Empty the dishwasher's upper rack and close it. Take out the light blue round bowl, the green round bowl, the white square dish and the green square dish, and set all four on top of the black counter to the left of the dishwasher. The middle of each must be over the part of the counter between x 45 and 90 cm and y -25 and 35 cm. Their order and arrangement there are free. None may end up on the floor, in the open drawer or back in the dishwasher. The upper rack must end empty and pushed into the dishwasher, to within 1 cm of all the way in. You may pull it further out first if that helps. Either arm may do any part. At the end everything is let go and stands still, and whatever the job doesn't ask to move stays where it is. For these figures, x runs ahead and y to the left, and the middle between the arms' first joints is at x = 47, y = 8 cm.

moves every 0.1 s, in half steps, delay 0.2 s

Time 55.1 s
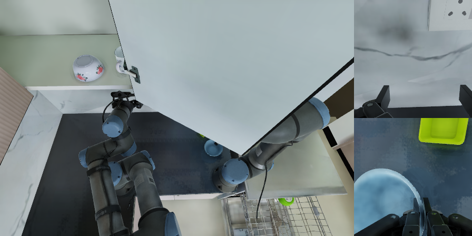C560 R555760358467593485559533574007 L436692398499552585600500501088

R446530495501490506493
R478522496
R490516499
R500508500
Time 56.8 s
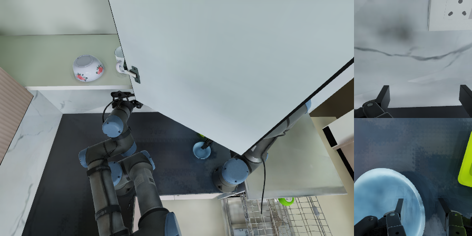C560 R543766357464592485553534578046 L436692398499552585600500501088

R502488502
R506478503
R522460500
R537452495500498502500
R568450482500500504500
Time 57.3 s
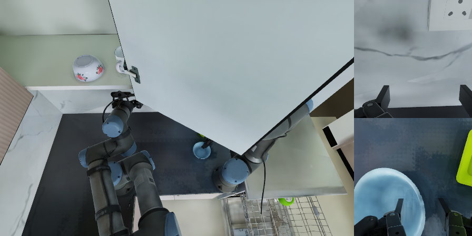C560 R544763357464592484553534578046 L436692398499552585600500501088

R591456470497500506500
R621474453497502506500
R636486445497502508500
R645498435503506506507
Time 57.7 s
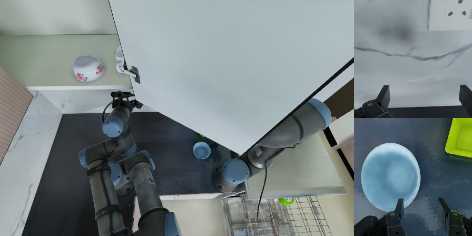C560 R557755353462591483552536577046 L436692398499552585600500501088

R643498433506510505507
R640500427512512501513
R638500423514512501506
R635500414518512500511
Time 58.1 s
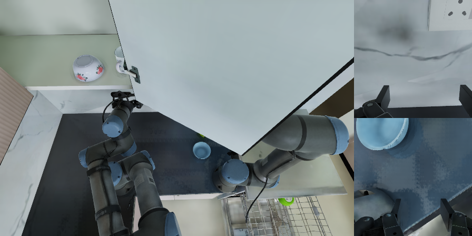C560 R583754342458590487554536576053 L436692398499552585600500501088

R631502410520512500506
R626502403524512496512
R622504401529510493507
R618506395531508487512
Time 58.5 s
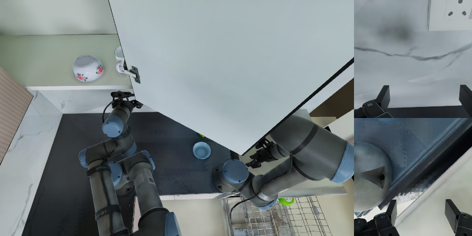C560 R611755324457590503561526575064 L436692398499552585600500501088

R617508393532506485506
R613512388530502481509
R611516388530500477500
R609526388529494473500
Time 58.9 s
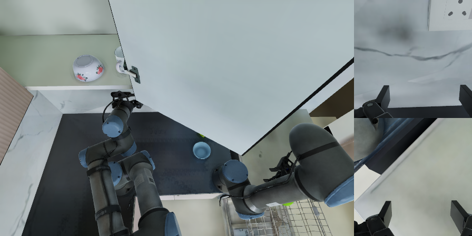C560 R630756307465591521565508575076 L436692398499552585600500501088

R607532388527492472500
R603546391525484472500
R600556395525482472500
R599576409525478470500
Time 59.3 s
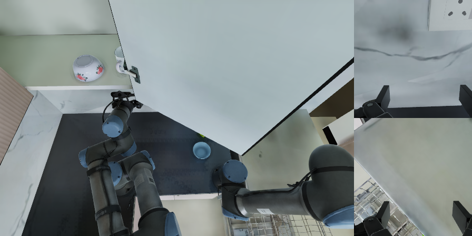C560 R650760287479591537562483577080 L436692398499552585600500501088

R596588421527476470500
R592608442527474470500
R587618456529474473500
R580630477529476473500
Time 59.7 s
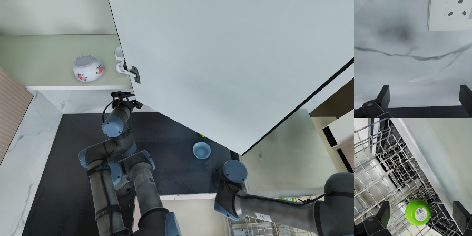C560 R668774270490586549545460580080 L436692398499552585600500501088

R575636489531478473500
R570640507529482471500
R569642515531484471500
R564642526529488469500
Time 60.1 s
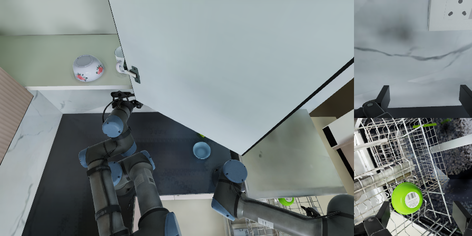C560 R685801266497575566522436574080 L436692398499552585600500501088

R561644530529488469500
R551630531523490470500
R546616528521490474500
R532580523514494481500
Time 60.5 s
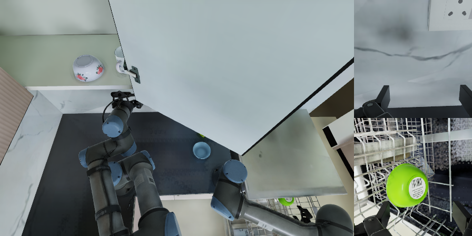C560 R695824270505564577504423564080 L436692398499552585600500501088

R523558516509496487500
R509526507505498494500
R502512504
hold
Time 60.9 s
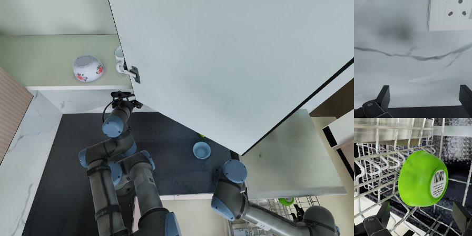C560 R702839274509556582492418557080 L436692398499552585600500501088

hold
hold
hold
R503508514
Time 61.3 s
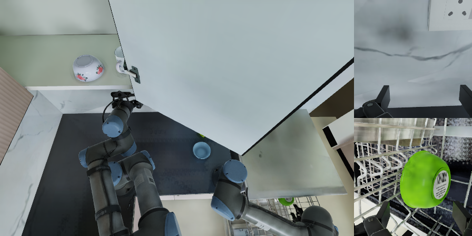C560 R701839274509556583492418556080 L436692398499552585600500501088

R503518528
R506526541498502500500
R504528543
R505524537
R505516529
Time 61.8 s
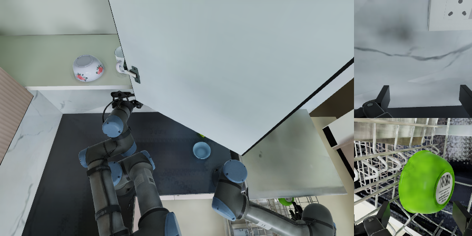C560 R702843279509556582492418557080 L436692398499552585600500501088

R502510522
R498506524
R500502520
R502496518
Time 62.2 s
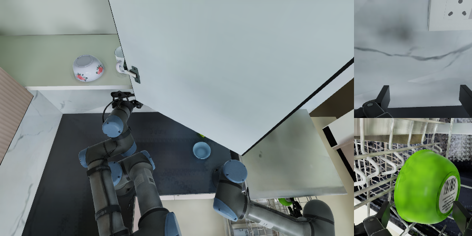C560 R702846285510556582493418557080 L436692398499552585600500501088

R502484516504500500500
R502470520508500501500
R500464520512500499496
R496466520512500499500
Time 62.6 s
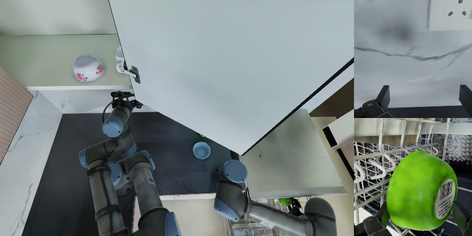C560 R702844288509555583493417556080 L436692398499552585600500501088

R491470513510500499484
R489472509510500499487
R489474507510500499476
R489476509512500499487
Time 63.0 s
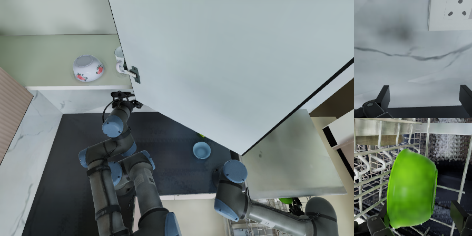C560 R701838292510548587492413549064 L436692398499552585600500501088

R491486507506500499489
R494496503
hold
hold
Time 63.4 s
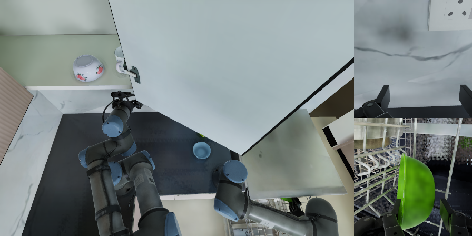C560 R700835293510544589491411545051 L436692398499552585600500501088

hold
hold
hold
R502502498500500500495
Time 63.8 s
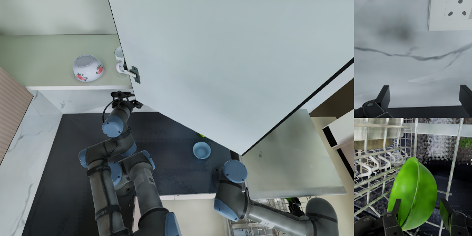C560 R700835293510544589491411545051 L436692398499552585600500501088

R502504498500500500495
R502498502504500500484
R497494508506500501489
R499486514508500501479
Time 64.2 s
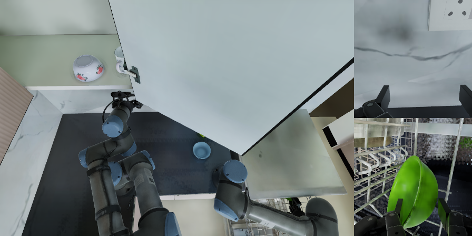C560 R700835293510544589491411545047 L436692398499552585600500501088

R498488516506500501487
R500484518506500501477
R500484516506500499481
R502482516506500499471
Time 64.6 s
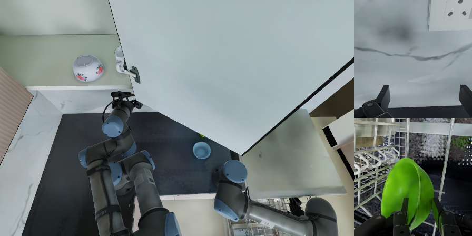C560 R700832295510540591492409541029 L436692398499552585600500501088

R500484516506500499475
R501484510504498500483
R500484504502500500490
R501476490498500500492
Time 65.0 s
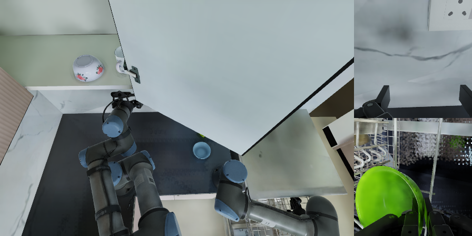C560 R700829298510536593491408537008 L436692398499552585600500501088

R498470480496500500492
R498466460490500501492
R495466451488500503492
R494474455488500501492
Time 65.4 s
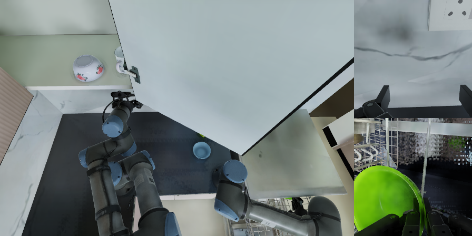C560 R700824295510539592491409540007 L436692398499552585600500501088

R495482467494500501492
R498492484
R501496494
hold
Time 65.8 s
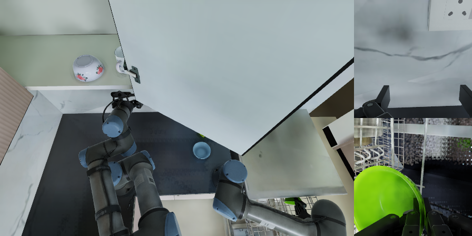C560 R699820288510544589492411544007 L436692398499552585600500501088

hold
R495488491496500504492
R490476481493502507492
R474450461486504517492
R463432450482506524492
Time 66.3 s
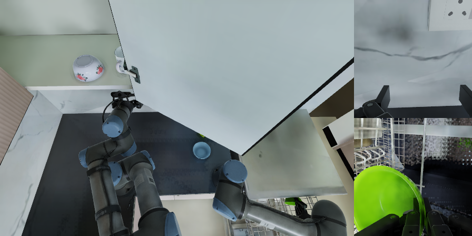C560 R698818287509546588494412546007 L436692398499552585600500501088

R448404439473506536492
R442390436468506539492
R435378444464508543492
R432376455462510543492
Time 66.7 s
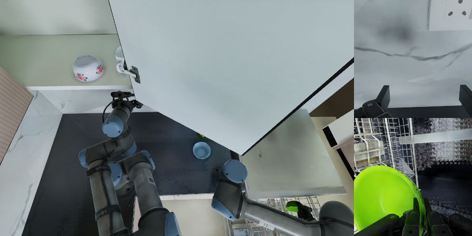C560 R690803276502560580512421559007 L436692398499552585600500501088

R426374477460510542492
R420376492458510542492
R416382520456512540492
R414388536456514540492
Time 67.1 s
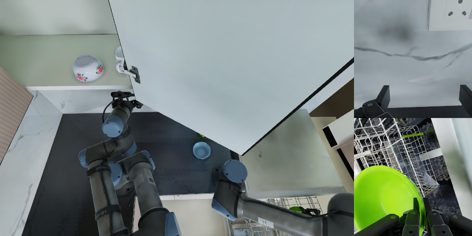C560 R678783271489575565533441574007 L436692398499552585600500501088

R414404564457516534492
R412414576457518532492
R413434596459520526492
R414446604462522524492
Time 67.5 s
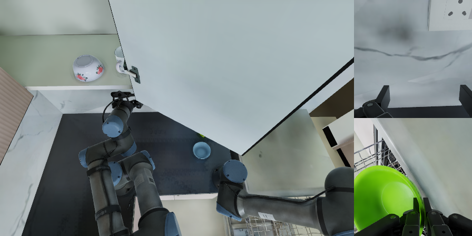C560 R661761281473587541552477582007 L436692398499552585600500501088

R415466614466522519492
R414474618466522517492
R412488620470522515492
R412494622471524513492
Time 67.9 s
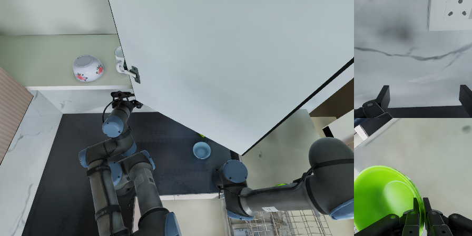C560 R645753301466591525565504576007 L436692398499552585600500501088

R408504618473524511492
R406506618473524509492
R399512611475524508492
R397514609475522506492
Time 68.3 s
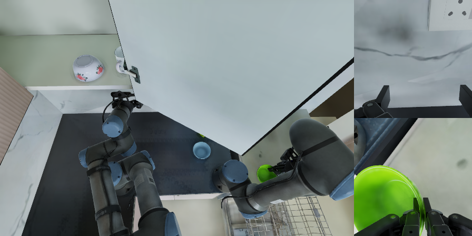C560 R628753323462591514574522563007 L436692398499552585600500501088

R388520598476520504492
R383520591476518502492
R373524570478516500492
R368524558480514500492
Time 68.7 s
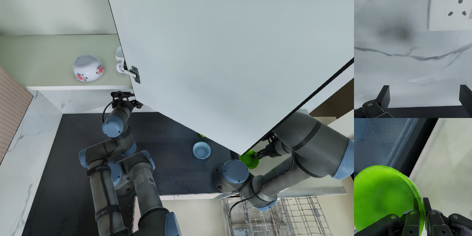C560 R611756340461592506581532550007 L436692398499552585600500501088

R380530535484510500492
R395532522486508499492
R429534507492504499492
R449530503
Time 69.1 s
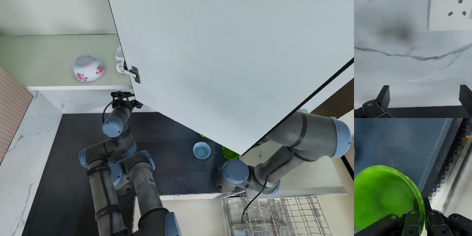C560 R586762350461592497585537538007 L436692398499552585600500501088

R480522498
R490516497
R500508498
R498504500
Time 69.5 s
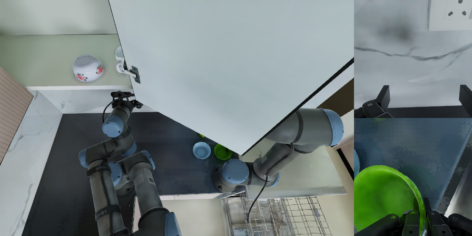C560 R580766350461592496585537537007 L436692398499552585600500501088

hold
hold
hold
R500500500498500500538
R500500500498500500538
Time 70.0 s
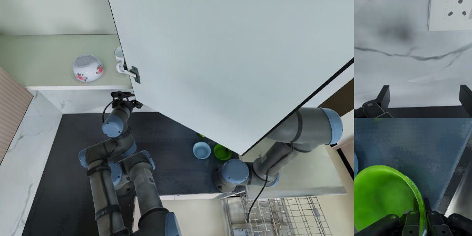C560 R580766350461592496585537537007 L436692398499552585600500501088

R500500498498500500538
R500502498500500500527
R500502498500500500514
hold
